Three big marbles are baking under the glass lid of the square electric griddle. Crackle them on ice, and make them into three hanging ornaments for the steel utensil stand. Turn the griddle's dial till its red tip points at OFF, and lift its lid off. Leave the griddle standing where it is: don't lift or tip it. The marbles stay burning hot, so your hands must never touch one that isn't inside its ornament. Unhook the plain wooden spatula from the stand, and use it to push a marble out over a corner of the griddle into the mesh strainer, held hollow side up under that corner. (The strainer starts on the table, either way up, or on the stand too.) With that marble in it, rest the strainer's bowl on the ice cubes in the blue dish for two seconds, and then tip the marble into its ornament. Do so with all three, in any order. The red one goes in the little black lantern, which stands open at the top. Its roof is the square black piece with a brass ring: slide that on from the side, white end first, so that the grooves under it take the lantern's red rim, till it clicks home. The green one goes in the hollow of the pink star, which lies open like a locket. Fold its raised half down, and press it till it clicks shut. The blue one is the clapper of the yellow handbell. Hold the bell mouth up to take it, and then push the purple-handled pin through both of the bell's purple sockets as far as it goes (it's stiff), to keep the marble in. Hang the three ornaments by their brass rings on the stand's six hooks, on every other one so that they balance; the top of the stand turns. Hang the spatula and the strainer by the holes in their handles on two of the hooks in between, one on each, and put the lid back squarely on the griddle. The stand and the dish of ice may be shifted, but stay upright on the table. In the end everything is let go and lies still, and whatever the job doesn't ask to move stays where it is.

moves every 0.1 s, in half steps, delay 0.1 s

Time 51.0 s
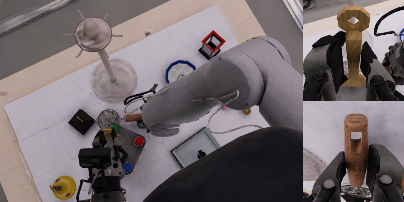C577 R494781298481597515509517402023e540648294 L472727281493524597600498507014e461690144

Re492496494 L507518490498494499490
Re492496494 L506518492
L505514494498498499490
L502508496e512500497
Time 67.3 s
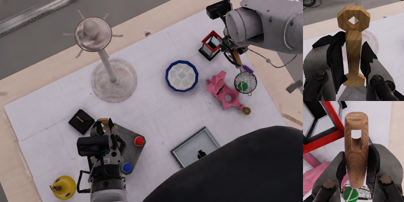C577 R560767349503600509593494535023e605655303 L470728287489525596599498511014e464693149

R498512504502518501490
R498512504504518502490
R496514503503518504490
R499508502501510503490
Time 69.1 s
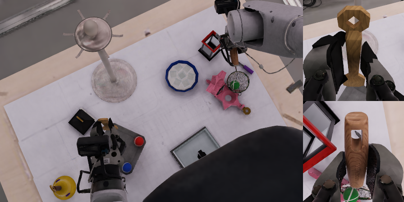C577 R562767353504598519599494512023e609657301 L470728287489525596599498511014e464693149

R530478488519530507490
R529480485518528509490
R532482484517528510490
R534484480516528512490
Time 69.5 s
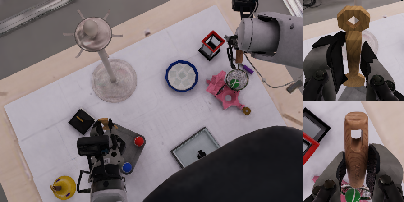C577 R567762352504594533599500490023e620658295 L470728287489525596599498511014e464693149

R534486479516528512490
R533486476517528510490
R533488473519528511490
R530490470518528513490
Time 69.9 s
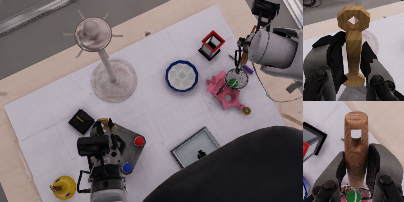C577 R573758349503589546595512470023e629658288 L470728287489525596599498511014e464693149

R531494468518526513490
R528494469518522513490
R518500475510514507490
R515500478508512506490
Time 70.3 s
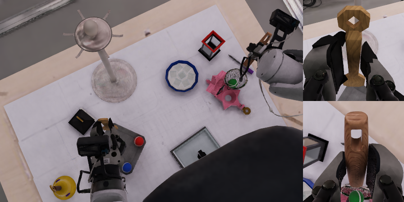C577 R578757344504583556588524458023e634658283 L470728287489525596599498511014e464693149

R510496483514512509490e509492495
R513500477512510508490
R510500483507508503490
R503492484515504501490
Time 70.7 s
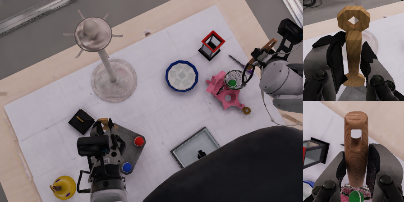C577 R580755342505578563583532454023e635658281 L470728287489525596599498511014e464693149

R494488480523498498490
R493498477512498497490
R494504484
R498502495
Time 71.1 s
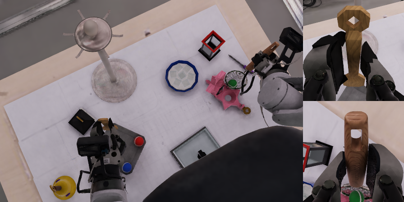C577 R579753340506570571583536458023e635659281 L470728287489525596599498511014e464693149

hold
hold
R493494486506496496490
R489488473517492492490
R481486465522488491490
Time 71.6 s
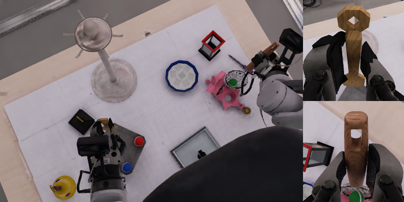C577 R579751339506565576585536462023e635660281 L470728287489525596599498511014e464693149

R481488465525488490490
R480486468527490490490
R480490464527490490490
R481492465526488492490
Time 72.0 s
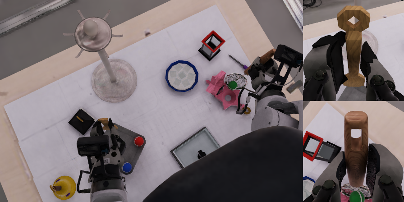C577 R575747333504547588590536477023e633666279 L470728287489525596599498511014e464693149

R484494464526488492490
R491500476514494493490e497530479
R493504477512496494490e499532473
R497498479518496495490
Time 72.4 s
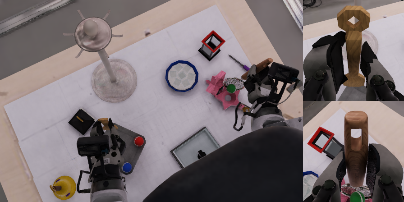C577 R572744329500533594593535487023e631672277 L470728287489525596599498511014e464693149

R494504475515494496490
R494504484508496497490
R500504487508498497490
R498500486511498496490
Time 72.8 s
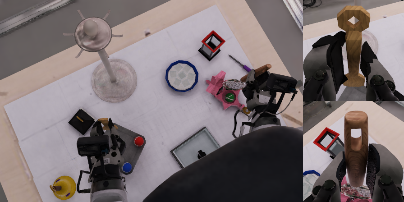C577 R571744326498524597594534494023e631676272 L470728287489525596599498511014e464693149

R500504482511498496490
R500502482511496496490
R501502485508496497490
R502504492
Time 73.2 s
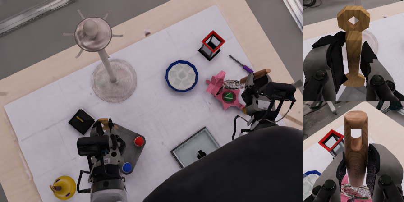C577 R570744323495517599595532499023e631680266 L470728287489525596599498511014e464693149

R502502496e502508486
Re502506487
R502504496
hold
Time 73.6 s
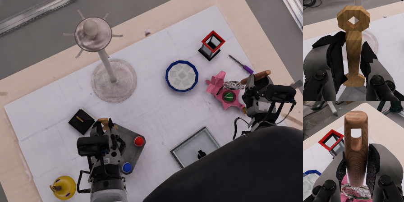C577 R571744322495516599595532499023e632680265 L470728287489525596599498511014e464693149

hold
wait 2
R504480511496502500490 L505502498502510501490
R506458520492504503490 L510504498504522502490
R510450531481508507490 L506506496504530502490
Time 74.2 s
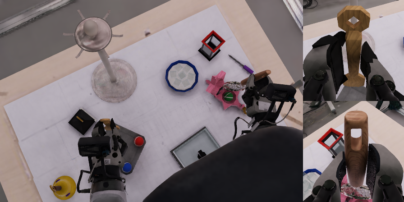C577 R571741324497520598595532497023e634678265 L472728286498524597600498503014e460692149

R512458535471510510490e539446503 L504504497503534504490
R510464527469508514490e536446499 L502504496504536506490
R512476512467508513490 L503502495505536504490
R504486500467508513490 L502502492503536504490
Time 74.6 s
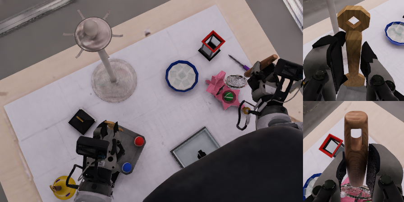C577 R573736328501543590591537482023e639668267 L475729285523522595597500476014e449690151

R495486497469508514490 L502500492500536504490
R485494489468508516490 L502498492500538504490
R477494487468510516490 L502498490501538503490
R467500480469510514490 L507500486499536502490
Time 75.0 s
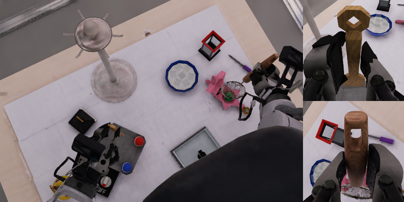C577 R571737325501564576585540465023e641663269 L477729282548522585587502450014e439686155

R459502479471510515490 L510500483499536502490
R447510471469510519490 L512498479497538501490
R441514470469510519490 L510500478496536500490
R435520469470510517490 L509504482496532500490
